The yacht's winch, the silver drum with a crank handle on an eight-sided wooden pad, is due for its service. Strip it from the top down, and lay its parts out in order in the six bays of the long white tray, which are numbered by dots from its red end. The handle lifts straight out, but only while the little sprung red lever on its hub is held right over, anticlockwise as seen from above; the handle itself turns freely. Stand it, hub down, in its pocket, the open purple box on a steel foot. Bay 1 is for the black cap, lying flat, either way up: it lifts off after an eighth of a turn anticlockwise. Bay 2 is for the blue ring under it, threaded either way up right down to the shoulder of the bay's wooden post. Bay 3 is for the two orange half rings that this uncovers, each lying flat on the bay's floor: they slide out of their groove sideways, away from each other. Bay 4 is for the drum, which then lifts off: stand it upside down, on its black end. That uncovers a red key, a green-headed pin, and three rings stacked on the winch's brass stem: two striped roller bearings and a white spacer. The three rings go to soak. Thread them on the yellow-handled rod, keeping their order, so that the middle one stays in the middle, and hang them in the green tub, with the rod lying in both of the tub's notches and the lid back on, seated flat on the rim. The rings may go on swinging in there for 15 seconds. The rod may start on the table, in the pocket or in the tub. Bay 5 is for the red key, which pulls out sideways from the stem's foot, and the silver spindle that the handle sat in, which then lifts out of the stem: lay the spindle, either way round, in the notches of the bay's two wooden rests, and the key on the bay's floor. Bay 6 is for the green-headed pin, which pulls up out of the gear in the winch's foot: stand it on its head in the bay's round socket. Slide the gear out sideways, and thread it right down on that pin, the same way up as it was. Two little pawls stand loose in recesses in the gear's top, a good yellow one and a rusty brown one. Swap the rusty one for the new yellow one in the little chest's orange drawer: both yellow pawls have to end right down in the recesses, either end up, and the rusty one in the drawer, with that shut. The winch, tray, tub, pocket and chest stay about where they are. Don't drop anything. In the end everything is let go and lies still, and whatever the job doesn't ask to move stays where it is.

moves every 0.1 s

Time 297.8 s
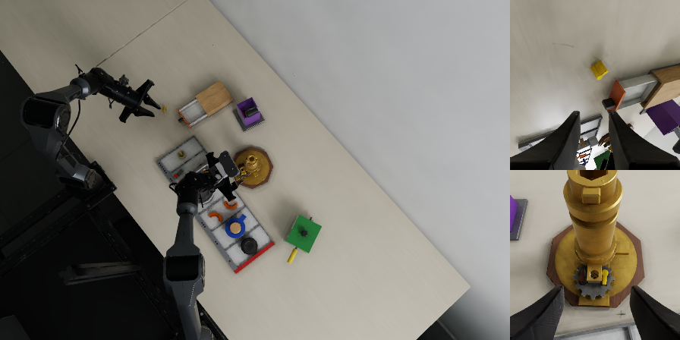C578 R485829319556577529545501411062 L417828370561579488565459565027

R499502504500503499500 L505484500504504497500
R498500502 L505482499507507498500
R498499500 L504479498510511498500
R498498500 L504480498510511498500
R498498500 L504482499507508497500
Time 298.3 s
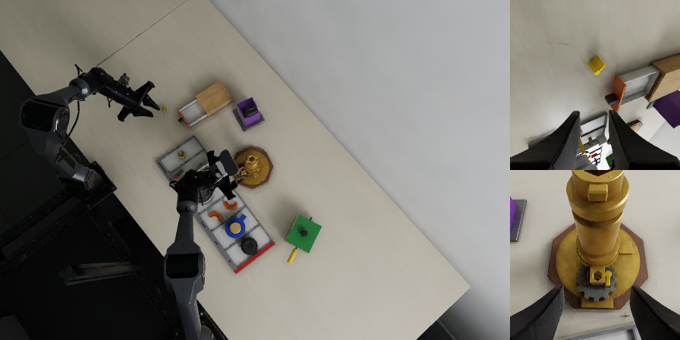C578 R485829319557577528543501410062 L417827369559580488570456556027

R498499500 L505484500504505497500
L505484501503503497500
L505485501503502497500
L505485501503502497500
L504488501502501498500
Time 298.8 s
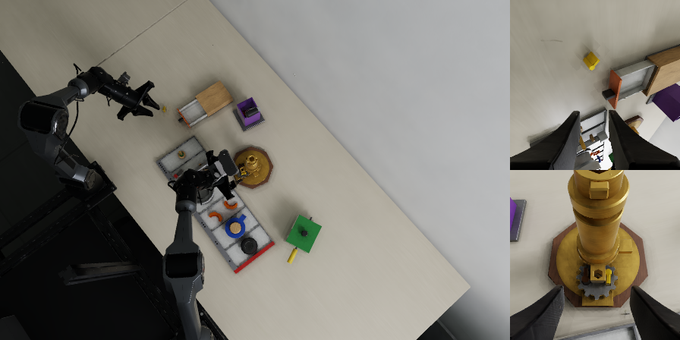C578 R485829319557577527543500410062 L418825369560579488571453552027

L503492501
L502496500
hold
hold
hold
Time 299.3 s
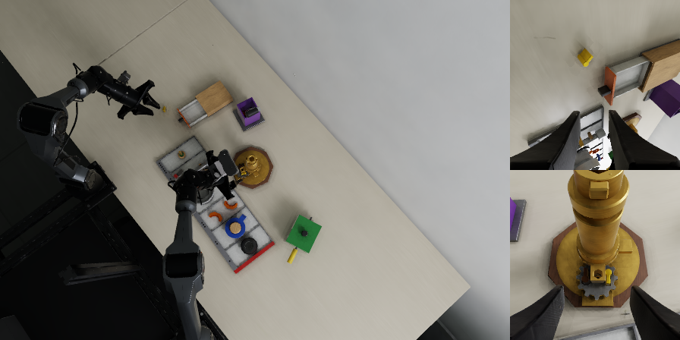C578 R485829319557577527543500409062 L418823369561578489571452551027

hold
R506506502
R510511504
R512514506
R510510506
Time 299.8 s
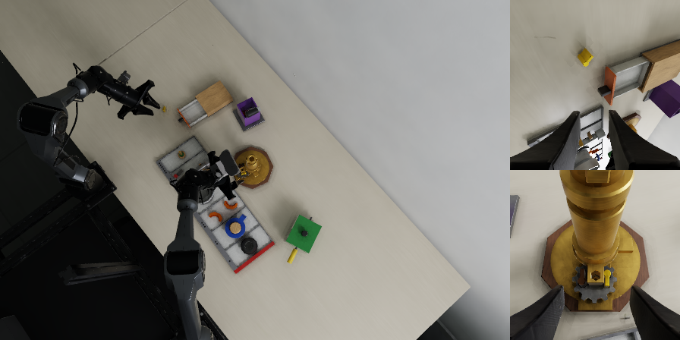C578 R486833319558577525542498409062 L418823369561578489571452552027

R510508506
R508506507
R508506507
R508506506
R508506506
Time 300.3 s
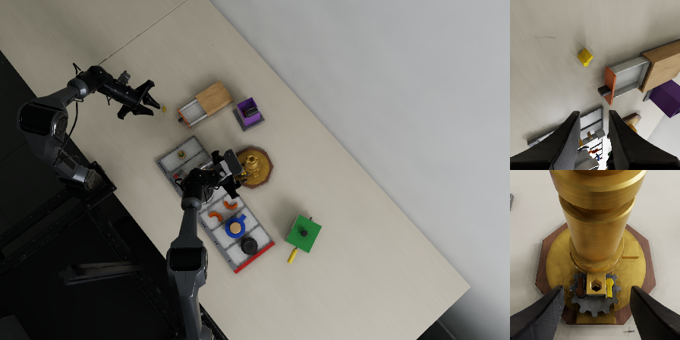C578 R488836321558577526542499409062 L418823369561578489571452552027

R508506506
R508506506
R506503505
R504501504
R503500504
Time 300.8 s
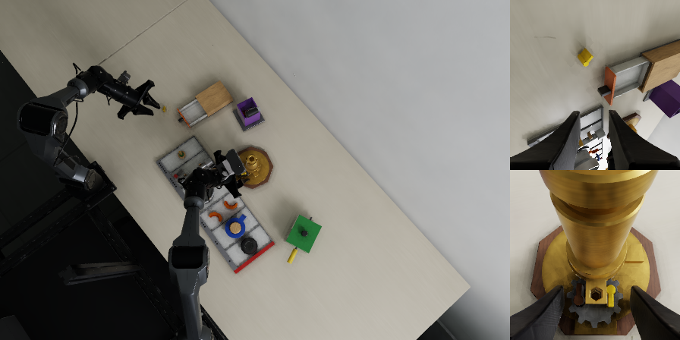C578 R490838321558577526542499409062 L418823369561578489571452552027

R502499504
R502499503
R503500503
R503500502
R502500501
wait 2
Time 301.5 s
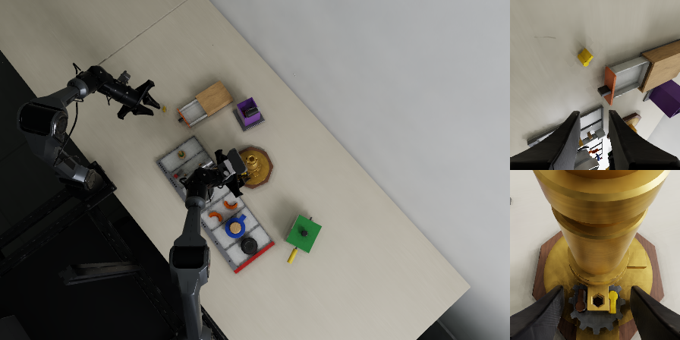C578 R491838322557577527543500410062 L418823369561578489571452552027

hold
hold
R500500499500500499495
R500500499500500499495
R499500499499500500490
R499501499499500500490
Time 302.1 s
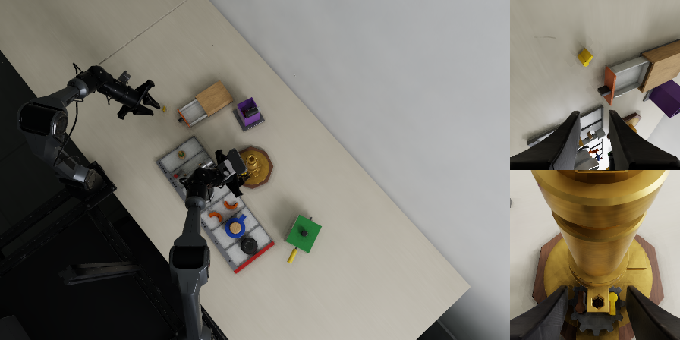C578 R491837322558577528543500410052 L418823369561578489571452552027

R498501500499500500490
R498501500500500500490
R498500500500500500495
R499501500500500500495
R500500500500500500495
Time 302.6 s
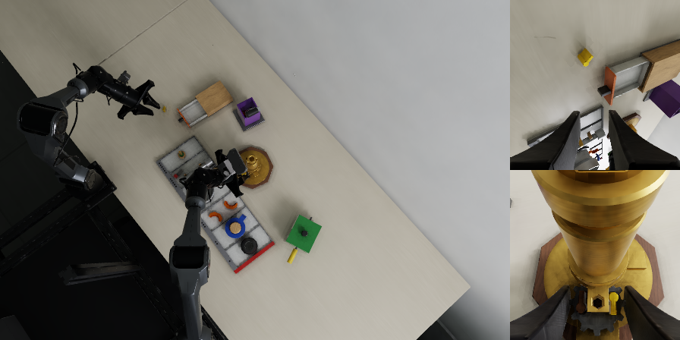C578 R491837322558577528543500410050 L418823369561578489571452552027

R500500500500500500505
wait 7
R494500497 L499499498505507500500
R488500494 L498498496510513501500
R486500493 L498497494514518501500
R486500494 L497497493515521501500
R490500497 L496498492516521502500
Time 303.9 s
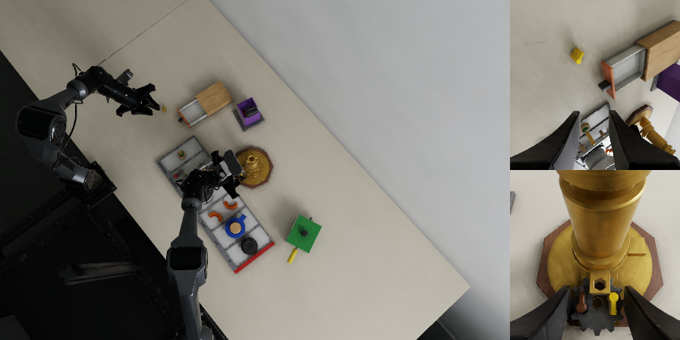C578 R488837321558577528543501410050 L418821368559580489578446531027

R493500499 L495499491516521502500
R491499504 L495499491516521502500
R489499509 L495500493516521502500
R485498514 L495500494516520502500
R484496516 L495500494516520502500
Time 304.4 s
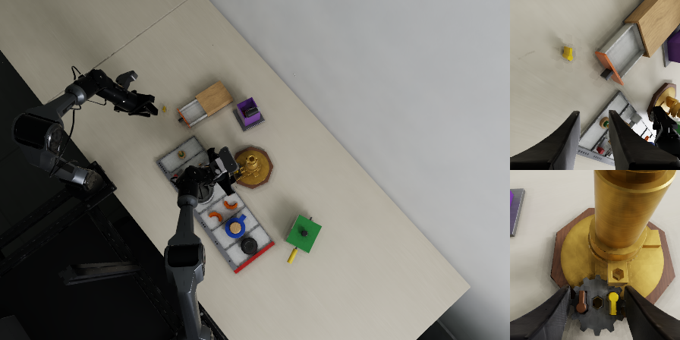C578 R484837324558576528542501409050 L417820365556582490583444496027

R486482511 L495499494516520502500
R490468507499498500500 L495499494516521502500
R495470503 L496501496511514502500
R490469505501493499500 L496501496511514502500
R484471507503487499500 L496500495513516502500
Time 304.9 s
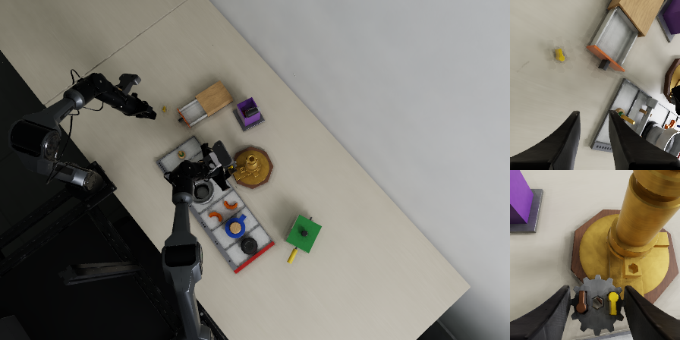C578 R480832326557578528546498411050 L416818362553584492579447467027

R476476509502480499500 L495499494515519502500
R472481511503477499500 L495499494516520502500
R471485512503475499500 L495500494516520502500
R471485512503475499500 L496500494517520502500
R472485512504475499500 L496499495517520502500
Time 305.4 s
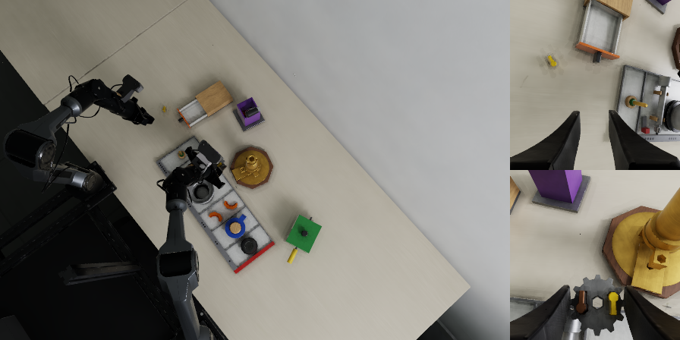C578 R469829328545578543570499428050 L415817360551586496566458437027

R472484512504475498500 L496499495517520502500
R471483512504475498500 L495499495516521502500
R471483512504475498500 L495499495516521502500
R471483512504475499500 L496499495516520502500
R470483512504475500500 L496499495517520502500
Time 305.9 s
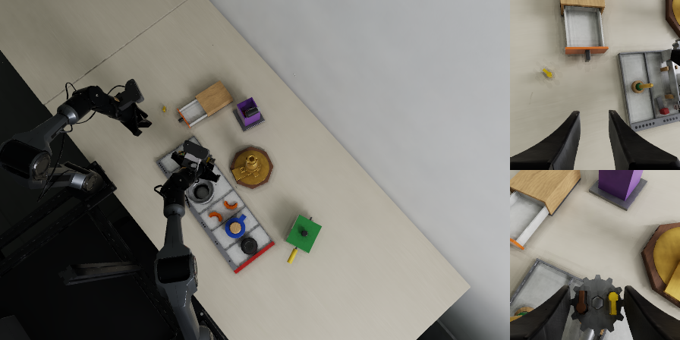C578 R459828331530578556589498455050 L414815357550587500545475414027

R469483511504476500500 L496499495517520502500
R469483510504476500500 L496499495516520503500
R469483510504476500500 L496499495516520503500
R469483511504476500500 L496498495516520502500
R469482511505476501500 L496500497511514502500
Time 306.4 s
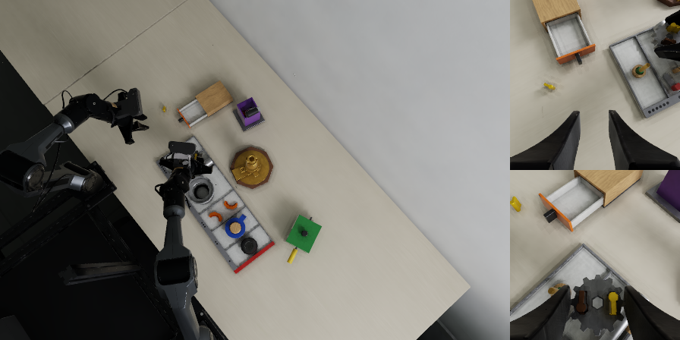C578 R448828333510579561599498486050 L413813355550587505519495402027

R470480512506477501500 L497501500507507501500
R479479513507483501500 L498503501503502501500
R481480513507486501500 L498503501
R484484513507488501500 L499502501
R486486513506488501500 L499502501
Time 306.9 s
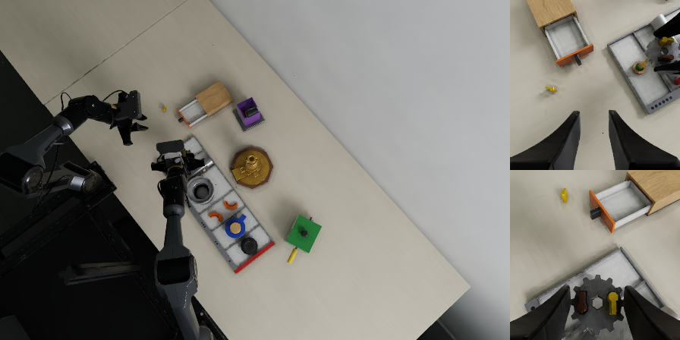C578 R439827334495579562600499510050 L413813355550587506515498401027

R491489512506492501500 L499502501
R496491511506496501500 L499502501
R500493511506499501500
R501493511506500501500
R501494510506500501500
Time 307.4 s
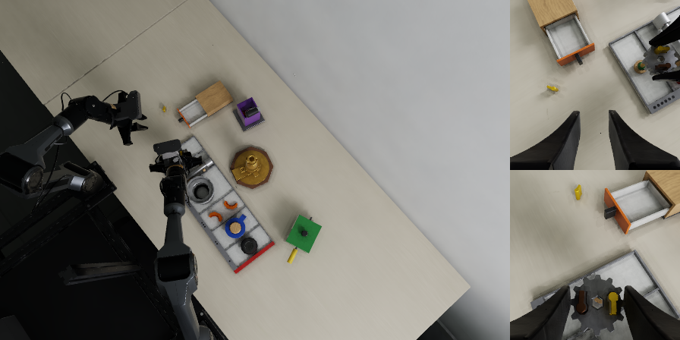C578 R436829335490578562599500516050 L412814355549587507515499401027

R502493510506500501500
R502493508505501501500
R502493507504501501500
R503493506504501501500
R502493506504501501500
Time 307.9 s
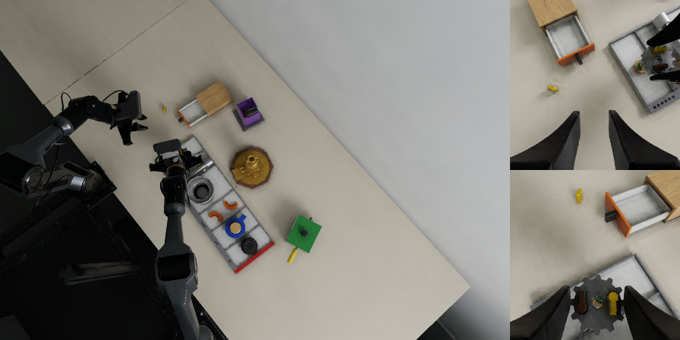C578 R436829336490577563599500516050 L412814355549587507515499401027

R503493506504501501500
R502493505503501501500
R502494504
R501495503
R500495502
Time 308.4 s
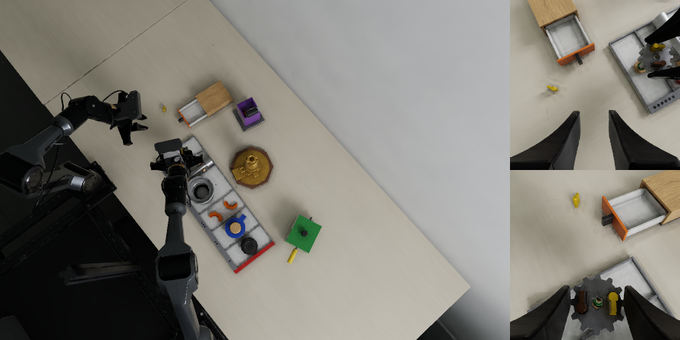C578 R437829337490576565599500515050 L412814355549587507515499401027

R499496502
R499496501
R499497501
R499497501
R499497501
R499497501
R500497501
R500498501
R500498501
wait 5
R500499500
R501498500
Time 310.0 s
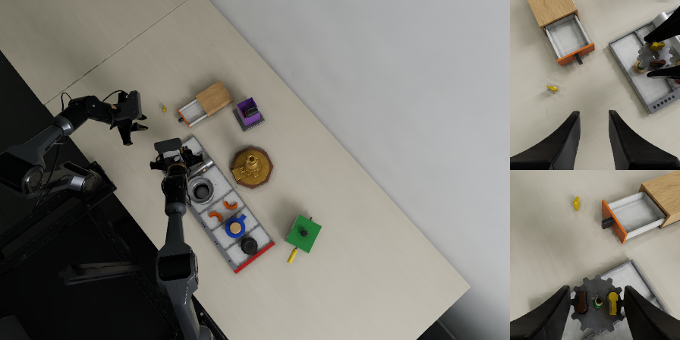C578 R437828337490575565599500515050 L412814355549587507515499401027

R501498500
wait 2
R501501499
R501501499
R501501499
R501502499
R501502499
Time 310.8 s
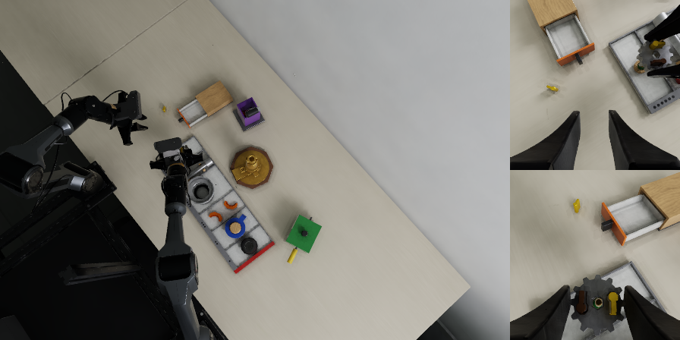C578 R437827337490575566599500515050 L412814355549587507515499401027

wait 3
R500502500
R501504500
R501505500
R500505500
R500506500
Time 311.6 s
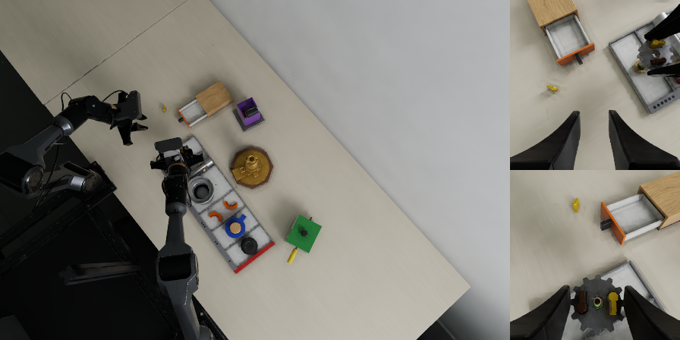C578 R437827337490575565599500515050 L412814355549587507515499401027

R500506500
R500507500
R500508500
R500510500
R500510500
R500511500
R500512500
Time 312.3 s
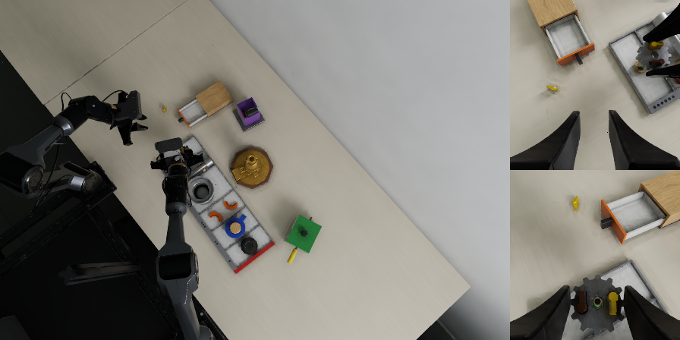C578 R437828337490575565599500515050 L412814355549587507515499401027

R500511500
R500509499
R500508499
R500508499
R500508499
R500507499
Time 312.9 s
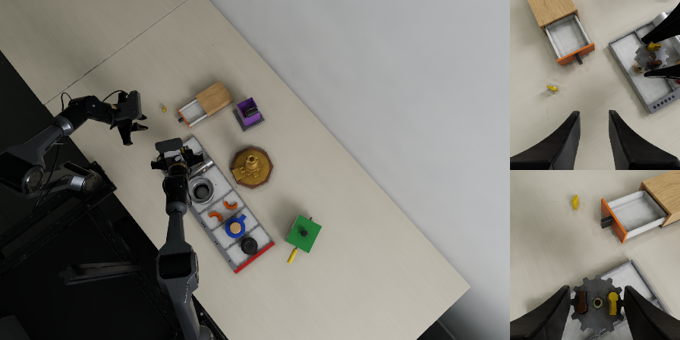C578 R437830338490575566599500515050 L412814355549587507515499401027

R500506499
R500504499
R500502499
hold
hold
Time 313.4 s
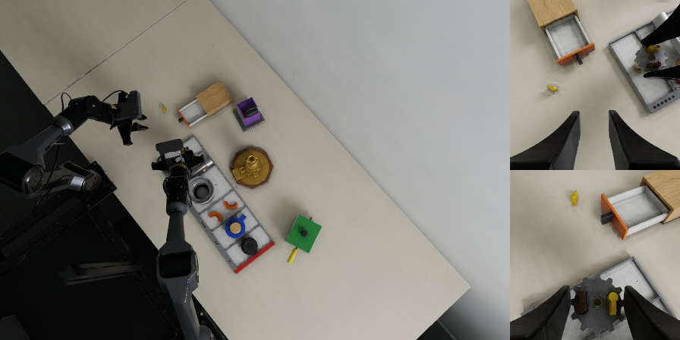C578 R437831337490575565599500515050 L412814355549587507515499401027

R500504500
R500508501
R500509501
R500510500
R500509500
